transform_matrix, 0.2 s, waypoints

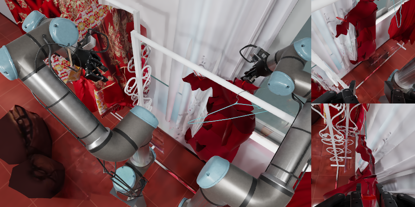R 620 -73 1651, 26 37 -89, 96 -20 19, 29. L 261 454 1730, 31 -41 -86, -80 -60 0, 54. Camera -127 -2 2360, 48 26 -83, 48 -88 0
right matrix: 0.107 0.960 0.259 0.620 0.906 -0.201 0.373 -0.073 0.410 0.194 -0.891 1.651; gripper: 0.029
left matrix: 0.517 -0.798 0.311 0.261 -0.683 -0.603 -0.413 0.454 0.517 0.001 -0.856 1.730; gripper: 0.054

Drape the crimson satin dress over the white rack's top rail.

right matrix: 0.098 0.961 0.260 0.622 0.896 -0.199 0.396 -0.051 0.432 0.194 -0.881 1.659; gripper: 0.000
left matrix: 0.516 -0.793 0.323 0.248 -0.671 -0.609 -0.424 0.472 0.533 0.002 -0.846 1.727
